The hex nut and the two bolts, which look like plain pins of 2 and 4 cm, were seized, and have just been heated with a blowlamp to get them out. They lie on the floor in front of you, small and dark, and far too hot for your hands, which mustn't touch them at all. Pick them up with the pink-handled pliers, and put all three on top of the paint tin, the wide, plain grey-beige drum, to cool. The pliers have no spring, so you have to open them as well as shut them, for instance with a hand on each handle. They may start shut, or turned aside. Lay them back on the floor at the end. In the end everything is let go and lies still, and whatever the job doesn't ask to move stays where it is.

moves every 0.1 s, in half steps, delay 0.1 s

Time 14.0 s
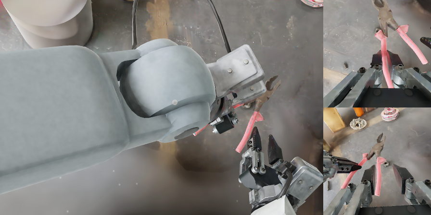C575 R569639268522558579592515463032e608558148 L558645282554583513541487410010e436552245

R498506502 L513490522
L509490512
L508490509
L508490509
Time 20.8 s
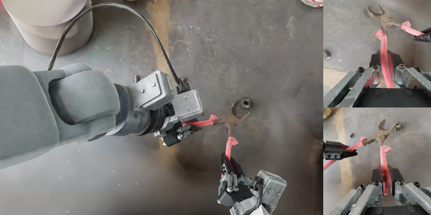C575 R561664259497570572595524480010e608557148 L548665275572569503525478406013e432551244

R518538517 L515540515
R520522518 L518524517
R521510520 L518510519
R519504521 L516504519
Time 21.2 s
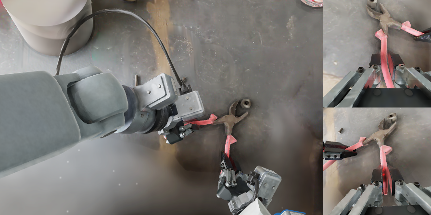C575 R564672262498570572595524480010e605560151 L551672277572570503525478406013e441555243

R507502513500504500491 L508504509500494500490
R500500508500510498491 L502504500500490502490e492512483
R493498504498516498491 L502504489500486502490
R489498504498518500491 L503504485500482502490
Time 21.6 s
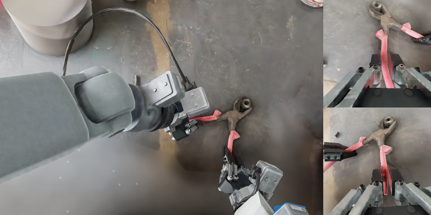C575 R565672264502570572594523475010e603562152 L553672279571570507529479407012e442556242

R491500504498516500491 L503502483500484502490
R492500502498514500491e470514492 L503502483500488500490
R495498503500508500490e480510492 L503502483
R496498503 L505502483
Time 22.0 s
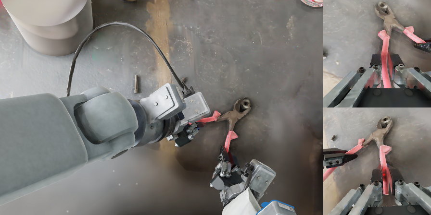C575 R563672264510571570591521466011e598564152 L552672279569570515539481410011e439558239

R497498505 L505502485
R497498505 L507502484
R497498505 L507502484
R497498505 L507502484
R497498505 L505502487
R499498504 L505502487
R497498505 L505502487
R497498505 L505502487
R499498504 L505502487
R499498504 L505502485
R497498505 L505502485
R493490506500498502490 L501496485498500500490
R491482506500496502490 L497488486498498500490
R482462510500490502490 L485466489498492498490
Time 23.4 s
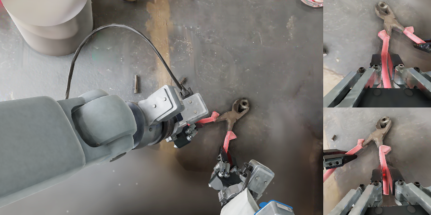C575 R563672263509571570591522466011e598564151 L551671278569571516540481411011e436557238

R473444516502486500490 L476448493498488498490
R456422524502476500490 L458428495500478498490
R445408528502466502490 L444412495500468498490
R430400535502456502490 L428404499499460496490
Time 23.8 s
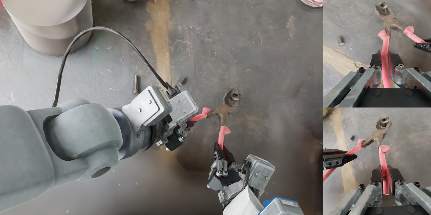C575 R556661265499572570595521479011e604561152 L542661278566571525553481417011e423555235

R421400541502452502490 L419402503499456496490
R410404550502450502490e531484549 L412408508500452498490e415486428
R406410557502448502490e519492561 L409414513500450498490e429488427
R401422562500450502490 L406426520499450496490
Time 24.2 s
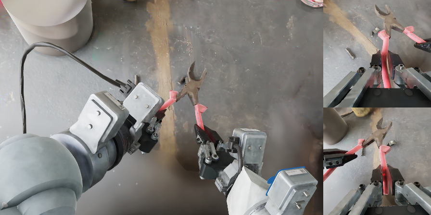C575 R539644273475572564597522513011e612556160 L523644281553571545577481440011e404550224

R400430566502452502490 L403434527499454496490
R394442569502456502490 L401446533500458498490
R392452570502460500490 L399454536500460498490
R388464571502466500491 L398466538500464498490e465478462
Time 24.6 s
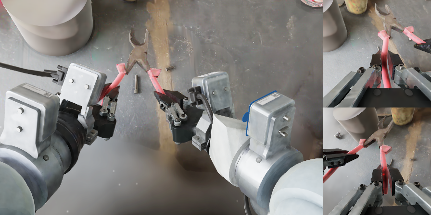C575 R518632285454572552586523545010e610557180 L501632287536571560593479469011e394545214

R388472569500468500491e458484638 L398474540498468498490e468476464
R391480564500472500491e453476635 L400482540498472498490
R395484565502476500491 L404484541500478498490
R412494549500484500491 L421494531500484498490
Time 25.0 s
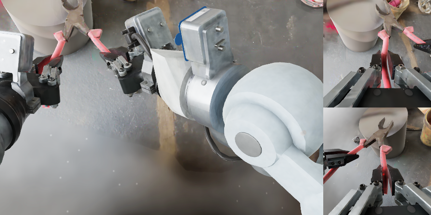C575 R495627297444572540574523563010e601555204 L478627296522572566597479490011e387539209

R431498541500490498491 L438498525500488498490
R454500526500494498491e474472559 L464502514500494498490
R472498520e490466551 L479500508
R490498512
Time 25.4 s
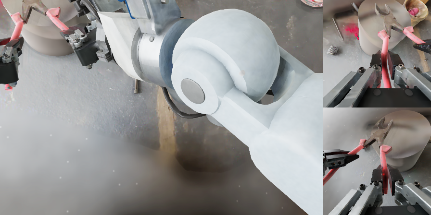C575 R482627303441572536570524568010e592552217 L465627301517572568598479498011e383534208

R498498509 L504500499e503508493
R501498506 L510500498e505510493
R501498506 L510500498
R501498506 L510500498
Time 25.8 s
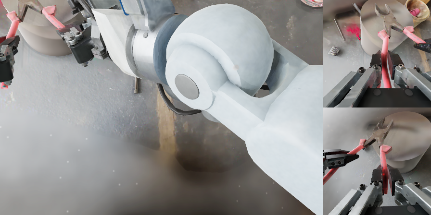C575 R481627304441573535569523568010e591551220 L464627301517572568598479498011e382534207

R501498506 L510500498
R501498506 L510498498
R501498506 L510498498
R501498506 L508498498
R501498506 L508498498
R501498506 L510498498
R501498506 L508498498
R501498506 L508498498
R502506508502500502491 L508508500500498500490
R502514510 L508516500
R502522510502498500491e498484519 L508524500
R501526512e495482524 L507526503500498500490
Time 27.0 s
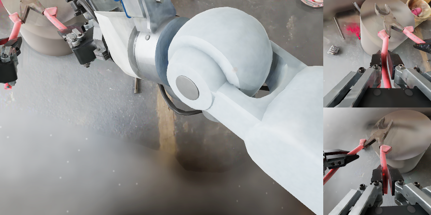C575 R481630304440572535569523569010e591550220 L465630301516572568598480499011e384536207

R502520512502498500491 L509520502
R502514510 L506516501
R502506512500496502491 L504508501502504498490
R504500511500492502491 L502502502502510498490
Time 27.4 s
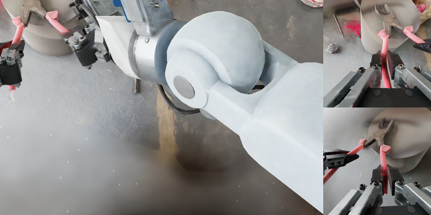C575 R481634305439572534567524570010e590548223 L465633302515572568598480499011e385538207

R505498513500486502491e501468533 L496500501500514498490
R505498513502484502491e498464537 L494500499500518498490
R505498515502486500491 L494500501502516498490
R502500512500488500491 L496500501500512500490
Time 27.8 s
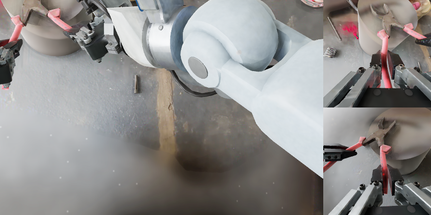C575 R482634307435571528560525576010e590543228 L464634302523571567597478490012e382534207

R502498510 L498500500500506500490
R504498509 L496500503
R503500505 L496502503
R503500505 L496502501
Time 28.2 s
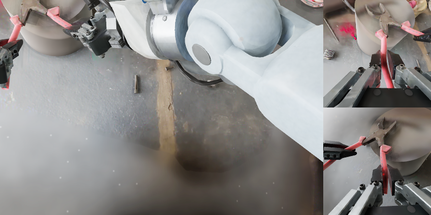C575 R482634307434571525556525579010e589542230 L464633302527571566596477486013e381532207

R503498505 L496502501
R503498505 L496502501
R503500505 L496502501
R503500505
R503500504
R503500504
R503500504
R503500504
R503500504
R503500504
R503500504
R503500504
hold
R502490502 L498492498
R504482501 L500484498
R511472492 L506474489
R517468482 L512470481
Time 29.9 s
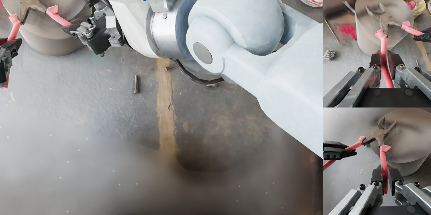C575 R482632307434571525556525579010e591541229 L464631302526570566596477485013e381531207

R535474464500504500491 L531474463500504500490
R550478448500508500491 L547480449500506500490
R570492426500512500491 L568492433498510500490
R584500415500516500491e594490421 L580500424498514500490
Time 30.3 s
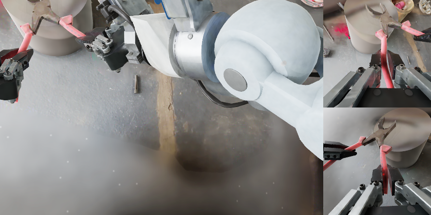C575 R490627299435571528559525577010e602540222 L472627295528570565596478482013e381531206

R585514407500524500491e588496406 L585514419498516500490
R582522403500530498491 L583524417498518500490
R573540399500536498490 L581542418496522501490
R564550405500540500490 L576552425498522500490e530548479
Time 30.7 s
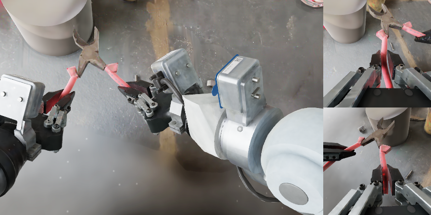C575 R508630281442571540573524564011e618540204 L488630280535570562593479470012e385538205

R547570414498538500490 L562572436498524498490e530546479
R535582425498536500490 L550586445496526499490
R518578451498526500490e478544443 L529582463496522501490
R508570468498516500490e471540461 L515574476498516500490
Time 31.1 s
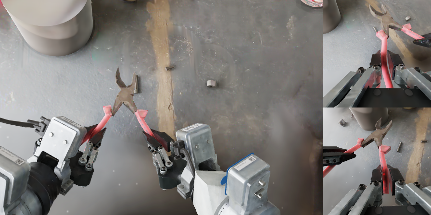C575 R518645266456572554588523542011e621546188 L500644269545571554587479455012e390546202

R500544490500510502490 L507546494500510500490
R497528495 L505532495
R496510501 L504512499
R496500501 L502504500
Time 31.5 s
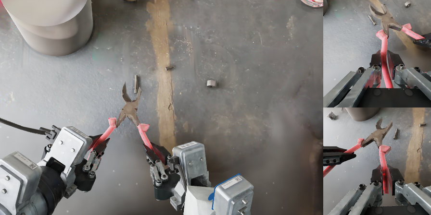C575 R519654263459572556590523536011e617551183 L501653267548571551584479450012e393549203

R494496501
R494496501
R494496501
R494496501
R495496503
R495496503
R494496501
R496496501
R496498501
R496498501
R496498501
R496498501
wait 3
R500508500 L505510497
R502518500 L507520496
R509546496 L511546494
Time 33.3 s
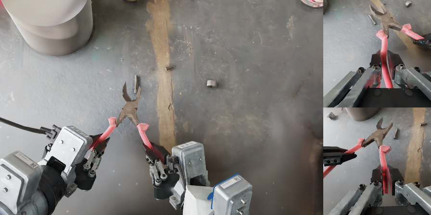C575 R519655263459571557590524536011e616552183 L501655267548571551584479450012e394550203

R511568494500502500490 L515568493
R513570495 L514572491500500500490
R512560499 L511562496
R510544508 L507544505
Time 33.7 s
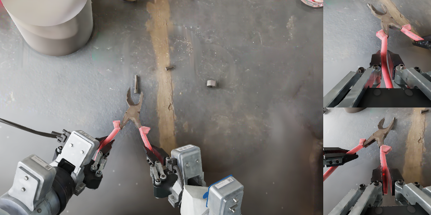C575 R521666263459571557590524535010e612555183 L503666267548570552584479450012e400556203

R507532513 L504532509
R506518519 L503518514
R507508523 L504508518
R505504515501504496491e491508494 L506502509500496500490
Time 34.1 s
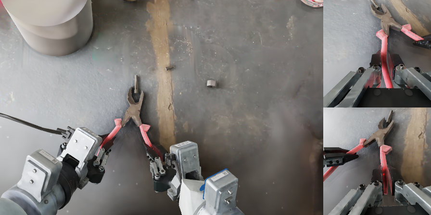C575 R521671265459571557590524536010e608558185 L504671270548571552584479450012e404559203

R501502506501508496491e489512486 L508502500498492500490e512512481
R497502496500516498491 L510502490498484500490e519518472
R492502493498520498491 L512500487500480502490
R491502494497522496491 L512500487500478502490
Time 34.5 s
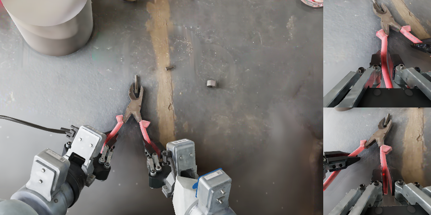C575 R520671266464571560593522529010e606560183 L505671271543571555588480457012e407561201

R491500496499522496491 L512500489498478502490
R493502495500518498491 L512500489498484500490
R491500498500512500490 L516498488500488498490
R491500498 L514498489500494498490
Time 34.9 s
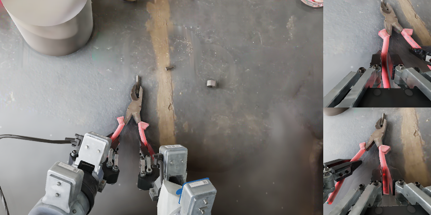C575 R519671266474572564597520516011e601563180 L506672270534572560593482468011e411564198

R491500498 L516498490
R491500498 L514496491
R491500498 L514496491
R491500498 L514496491
R491500498 L514496491
R491500498 L514496491
R491500498 L514496491
R491500498 L514496491
R491500498 L514496491
R491500498 L514496491
R491500498 L514496491
R491500498 L514496491
R491492498 L514490491
R491486498 L514482491
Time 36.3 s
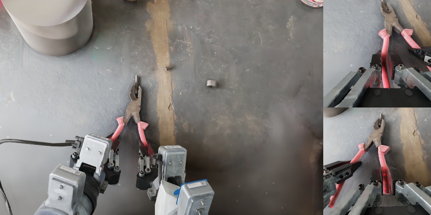C575 R519672266476572565597520513012e601564180 L506672270532572562594482471011e412564197

R492464500498496500490 L515462493499498496490
R493448504498494500490 L515446495
R490422512500488502490 L513420503499494496490
R489406517500484502490 L510404508499492496490
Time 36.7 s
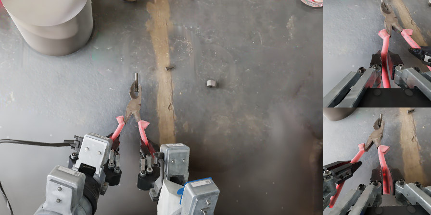C575 R519664266475573563597520516012e605561180 L505665270531572562595482473011e409563196

R484390530500480502490 L504388520499486496490
R476382540500476502490e541464520 L498380527499482496490e486494481
R465386556501474504490e525472532 L487382544499478496490e496500480
R456394564499472504490 L478392552499474496490
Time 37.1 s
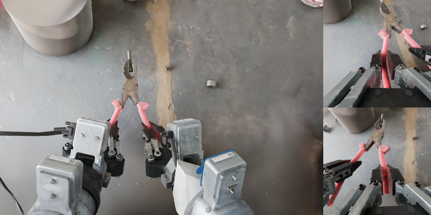C575 R517644273466574558593520529011e613554185 L503644274524573564597483484011e405560195

R447412579500472502490 L467408566499472496490
R439428587500472500490 L459424576499474496490
R433454588500476502490 L451450580501478496490
R430472584500480502490 L449468578502482498490
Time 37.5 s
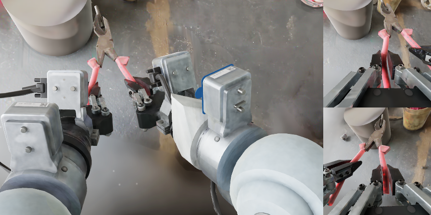C575 R507629289455574550586521546011e611550199 L493629288511574567598482503011e405560196

R440492564498486500490 L456488560500488498490
R450500552498492500490e460482570 L466496550500492498490e503502504
R465508528e475478554 L481502528e506504499
R475506516500496500490 L492502518
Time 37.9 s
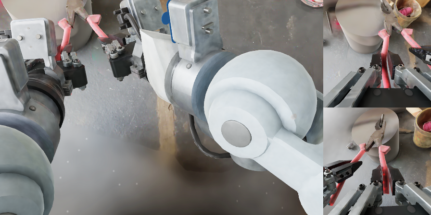C575 R496626302451574546582522553011e603548213 L483626300506573568598482511011e405560198

R486506503 L501502504
R491502498 L506498501
R493502495 L510498498
R493502495 L510498498
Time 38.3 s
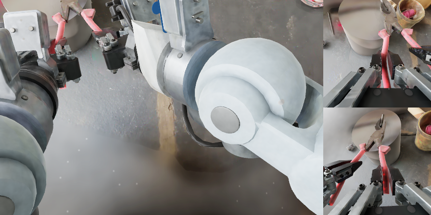C575 R495627304450574546582522554011e601547216 L481627302505573568598482512011e405560198

R493502495 L510498498
R493500495 L510496498
R493500495 L510496498
R493500495 L510496498
R493500495 L510496498
R493500495 L510496498
R493500495 L510496498
R493500495 L510496498
R493500495 L510496498
R491510498 L508506500
R492518500 L506514501500498498490
R490526500500496502490 L507520503
R491530498e493492514 L508526500500498500490
R493528497e493490516 L508522500
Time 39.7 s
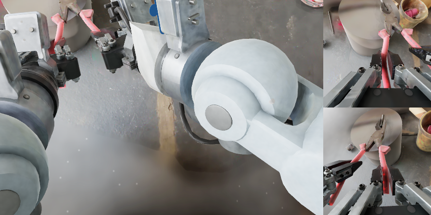C575 R494630305449573546581522555011e600547217 L481630303504573568598483513011e405560198

R493520497500498500490 L510516500
R496510499500492502490 L506506501502506498490
R500506498498488502490 L505500497502510498490
R504504499498484502490 L501498496499516496490
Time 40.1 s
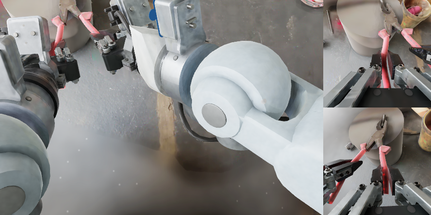C575 R493633306447572544579523557010e599545220 L480633303505573569598483511011e405560198

R511506502498482500490 L499500494499520496490
R511506504498484500491 L499498496499516496490
R509506504498486500491e501474524 L499498496500514498490
R507506503500492500491e500482518 L504498497500508498490
